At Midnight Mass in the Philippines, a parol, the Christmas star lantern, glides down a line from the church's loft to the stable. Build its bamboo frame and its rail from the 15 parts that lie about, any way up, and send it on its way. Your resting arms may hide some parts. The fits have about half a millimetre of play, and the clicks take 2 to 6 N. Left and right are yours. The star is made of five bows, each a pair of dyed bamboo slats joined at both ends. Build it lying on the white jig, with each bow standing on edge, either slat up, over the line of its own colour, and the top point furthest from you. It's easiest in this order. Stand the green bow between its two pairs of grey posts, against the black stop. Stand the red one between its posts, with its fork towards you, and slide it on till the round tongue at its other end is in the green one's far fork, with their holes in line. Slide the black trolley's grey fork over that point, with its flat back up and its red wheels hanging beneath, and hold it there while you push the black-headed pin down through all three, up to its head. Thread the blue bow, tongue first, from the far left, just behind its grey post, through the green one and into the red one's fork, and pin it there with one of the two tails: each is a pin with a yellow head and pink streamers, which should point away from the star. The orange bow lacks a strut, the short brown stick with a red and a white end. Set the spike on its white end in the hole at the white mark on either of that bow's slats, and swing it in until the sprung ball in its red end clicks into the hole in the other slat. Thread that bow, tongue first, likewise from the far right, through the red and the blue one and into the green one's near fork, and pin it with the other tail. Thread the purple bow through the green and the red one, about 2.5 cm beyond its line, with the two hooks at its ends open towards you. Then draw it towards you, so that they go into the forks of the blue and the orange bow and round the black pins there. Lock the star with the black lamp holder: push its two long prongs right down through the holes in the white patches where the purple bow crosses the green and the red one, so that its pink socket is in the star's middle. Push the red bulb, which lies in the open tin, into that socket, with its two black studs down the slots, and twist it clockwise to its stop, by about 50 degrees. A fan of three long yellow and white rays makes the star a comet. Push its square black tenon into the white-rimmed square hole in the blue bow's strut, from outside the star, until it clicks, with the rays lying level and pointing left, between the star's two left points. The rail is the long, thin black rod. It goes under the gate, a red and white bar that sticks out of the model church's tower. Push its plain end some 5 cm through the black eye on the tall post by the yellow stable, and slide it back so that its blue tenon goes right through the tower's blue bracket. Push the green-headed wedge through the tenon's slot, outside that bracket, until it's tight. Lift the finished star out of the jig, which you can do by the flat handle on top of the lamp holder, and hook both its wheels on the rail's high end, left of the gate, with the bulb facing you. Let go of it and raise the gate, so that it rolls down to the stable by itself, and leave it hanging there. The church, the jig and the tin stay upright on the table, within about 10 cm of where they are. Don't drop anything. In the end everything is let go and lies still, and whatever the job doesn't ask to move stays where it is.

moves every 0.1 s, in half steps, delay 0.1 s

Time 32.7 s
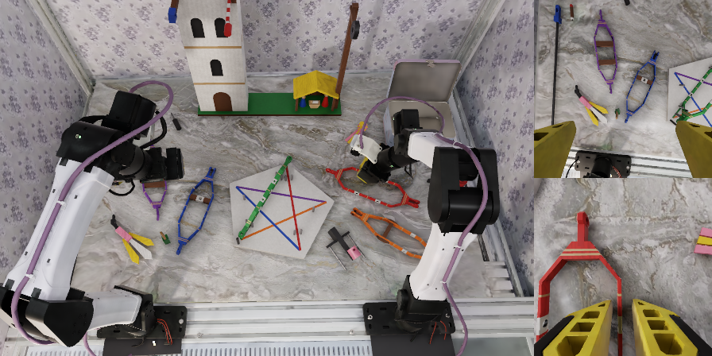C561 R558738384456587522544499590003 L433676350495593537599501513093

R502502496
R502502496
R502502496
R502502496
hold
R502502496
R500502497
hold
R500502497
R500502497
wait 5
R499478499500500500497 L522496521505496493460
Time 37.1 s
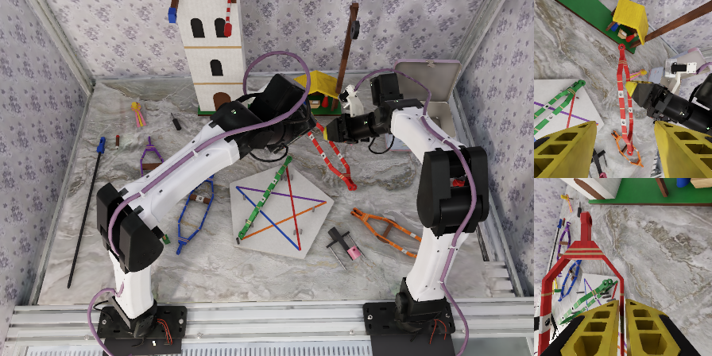C561 R530709395428565523569565533004 L510677378538575555577441527053

R464426523498508524497 L518486516505498490500
R466428523499506523497 L518488516505498490500
R466426523501506521497 L515490513505500493500
R468428521501504521497 L511492509503500494500
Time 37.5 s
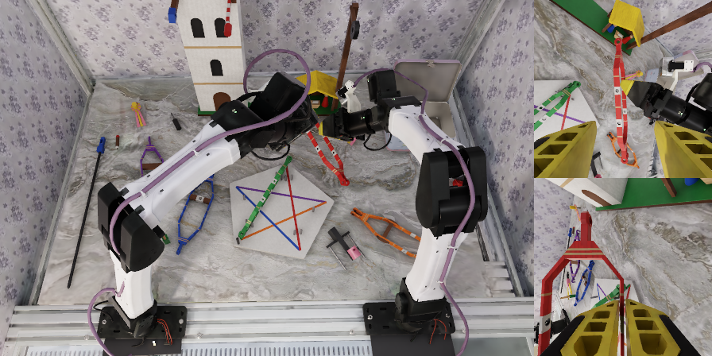C561 R527705396425562523566570526004 L512676379540573556575439526053

R468434518501504521497 L507494505
R469432520501504521497 L503496503
R469434520501504521497
R474436522503502519497
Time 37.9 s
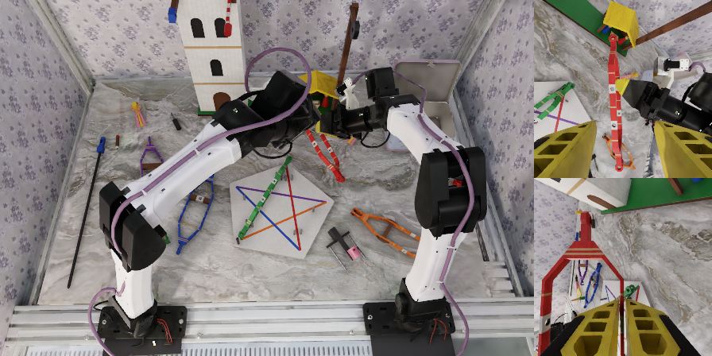C561 R525703396423560522564574520004 L513675380541571557573437526053

R478442520506500516497
R479446519509500513497
R481450518511500512497
R482450519511498512497
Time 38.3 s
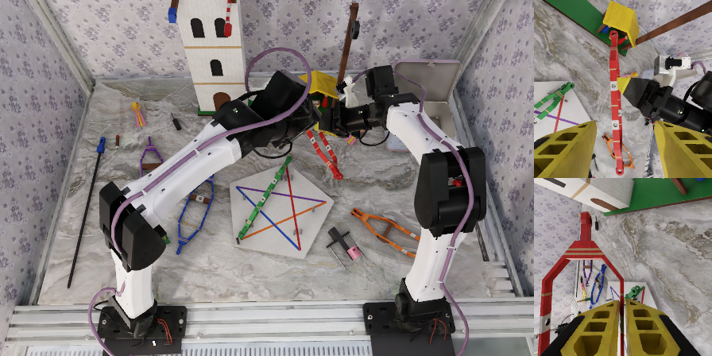C561 R524702396422559522563576518004 L513675380541571557573437526053

R484452518511498512497
R485456516509498510497
R488468511507498507497
R493484504
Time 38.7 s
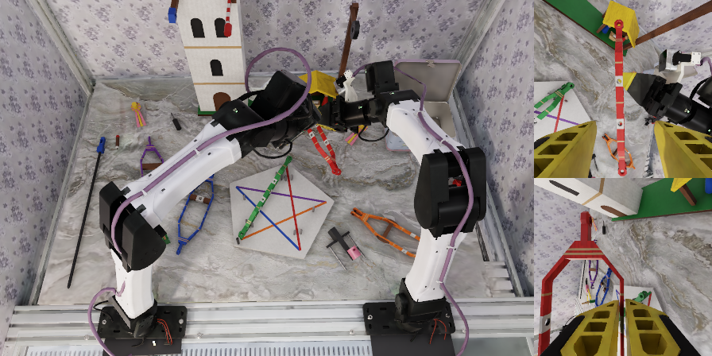C561 R522697398420555524559578522004 L513675380541571557573437526053

R499494501
hold
hold
hold
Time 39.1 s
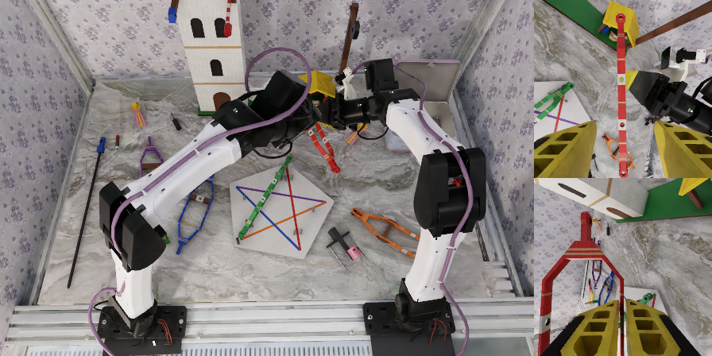C561 R522696399419554523558578522004 L513675380541571557573437526053

L507514510
L513524520
L516526523
L517520525
L515506522
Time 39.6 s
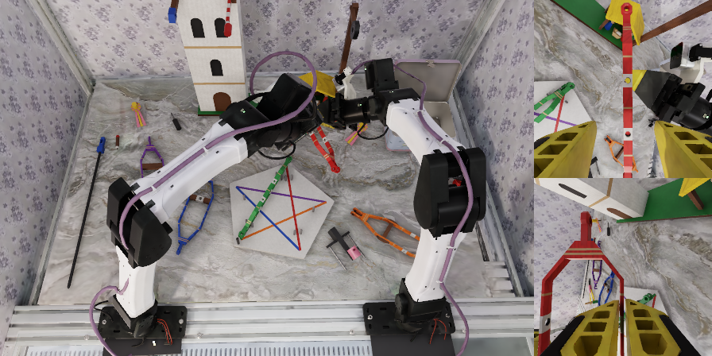C561 R522696399419554524558578522004 L515681382539574555575440527053

L513498523504500496500
L508494520504500496500
L505498520
L502502517
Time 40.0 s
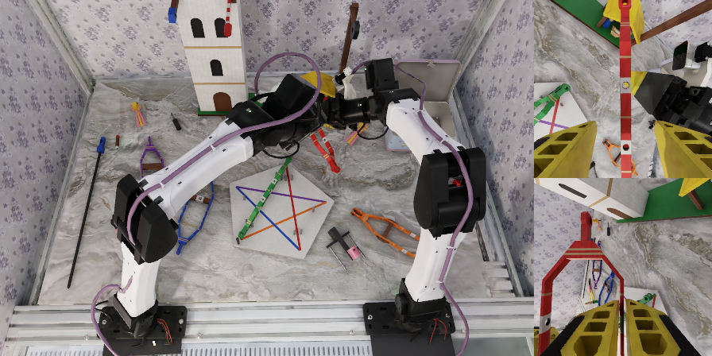C561 R522696399419554524558578522004 L517682383540573555574439527053

L505504517
L505510517503500500500
L504510516
L501504513
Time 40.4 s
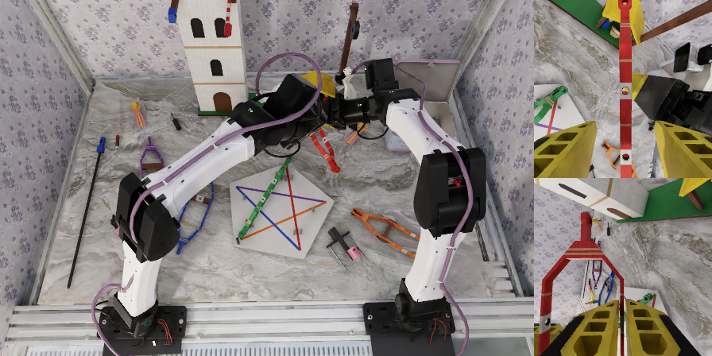C561 R522696399419554524558578522004 L518684385540573555574439527053

L500496511
L498490510
L500490508
L498490507
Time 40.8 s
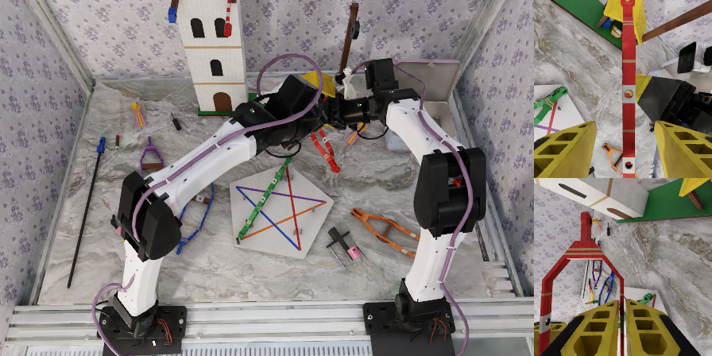C561 R522696399419554524558578522004 L518685386540573555574439527053

L500492506
L500494503
hold
hold
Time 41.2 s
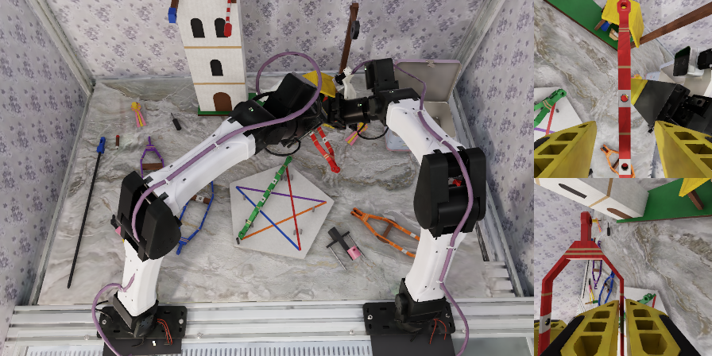C561 R522696399419554524558578522004 L518684386540572556574438526053

hold
L500500500500500500460
L500500500500500500460
L500500500500500500466
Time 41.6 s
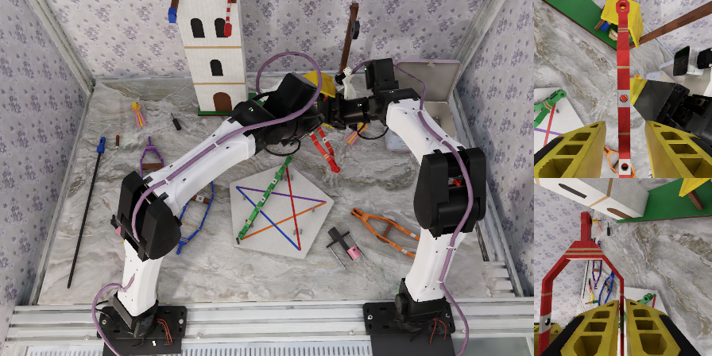C561 R522696399419554524558578522004 L518684386540572556574438526014

L500500500500500500486
L501500499500500500491
L501500499500500500491
L501500499500500500491
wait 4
R500502497500500500515
R499502499500500500515
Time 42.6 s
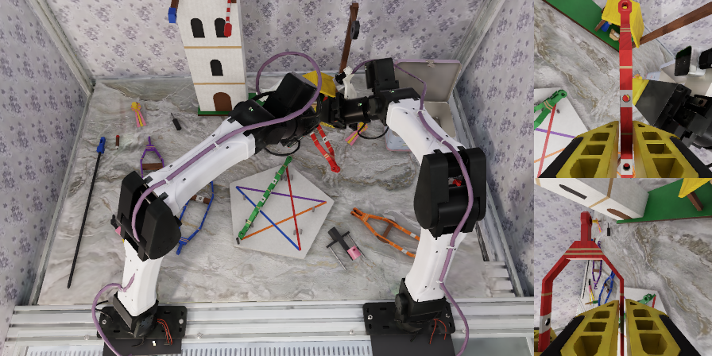C561 R522696399419554524558578522006 L517684386540572556574438526010

R499502499500500500512
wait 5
R519490494
R537478487
R550468481
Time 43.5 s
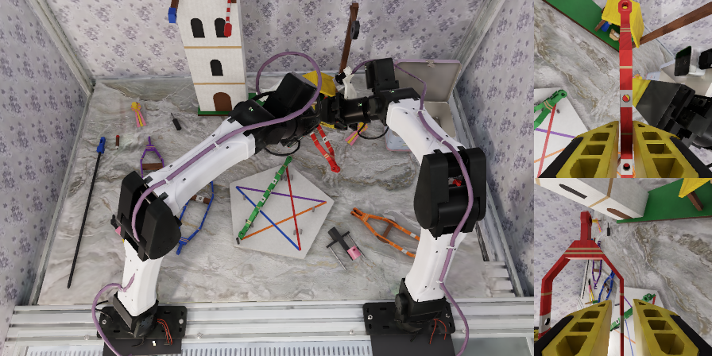C561 R522696398419554523559578522018 L517684386540572556574438526010

R562452479
R546448482
R534448490506502500500 L491498502
R523454492507502499500 L488498505500494503491
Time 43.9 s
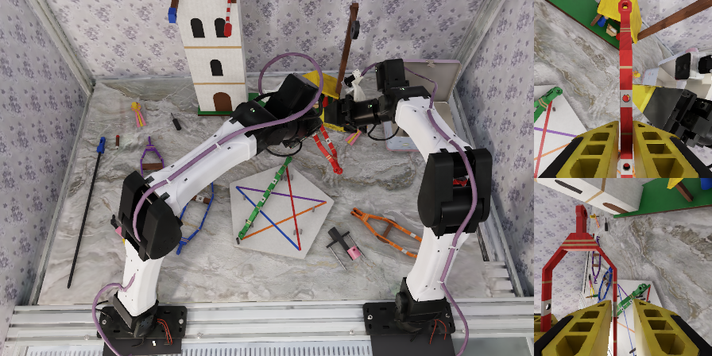C561 R528696396419554521558579520018 L519684386542572555574438525010

R517456495508502500500 L488498505
R511454498511502500500 L490500501
R509452498511502500500 L494504497
R507456499511502500500 L497508494
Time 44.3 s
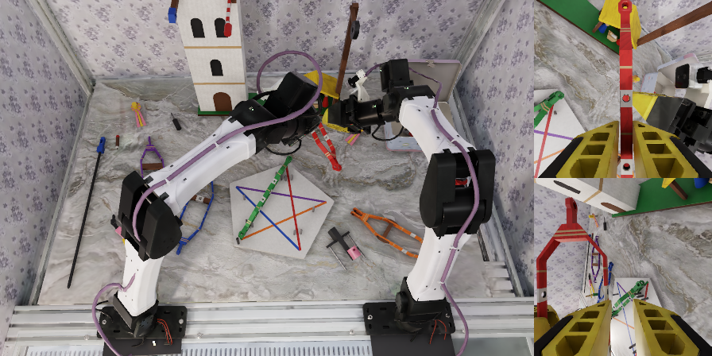C561 R530694395419555521558579520018 L518683387540571557574438526010

R504468502508500500500 L499506493
R503486503 L500506494
L500504494
R500510500 L500502497
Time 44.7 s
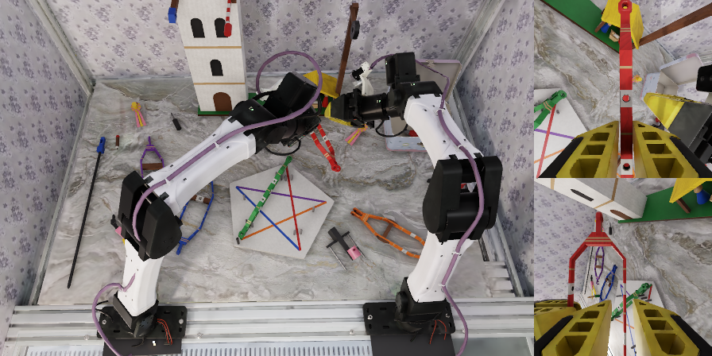C561 R530689396419554524558578524018 L517684387540572557574439527010

R500508500
R500508500
R500508500
R500508500
R499508501
R500508500
R500508500
R500506500
R500506500 L502522476497506511491
R499506501 L503542453491508522491
R499506501 L502550446489508526491
R500506500 L500562432487510536491
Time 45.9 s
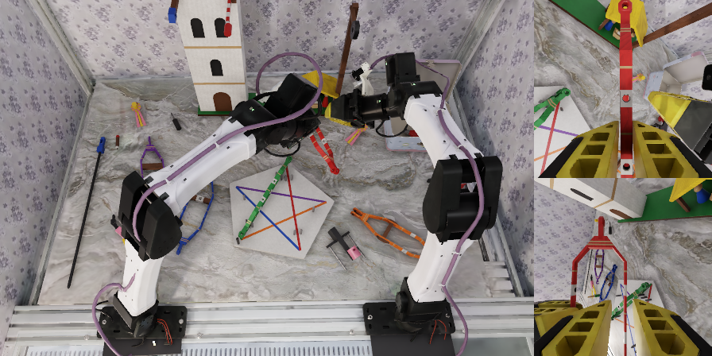C561 R530689395419554524558578523018 L517686383537576554577442528010

R500506500 L493570425487512542491
R500506500 L488566440488510541491
R500506500 L480568437490512545491
R500506500 L473570432489514551491
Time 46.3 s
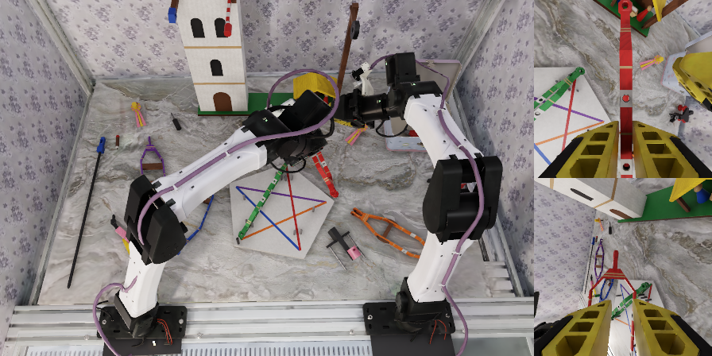C561 R530689395419554524558578523018 L518692373529584546585455527010

R500506500 L475556444494512544491
R500504500 L474552439492514545491
L469550439494516546491
L464548440494516546491
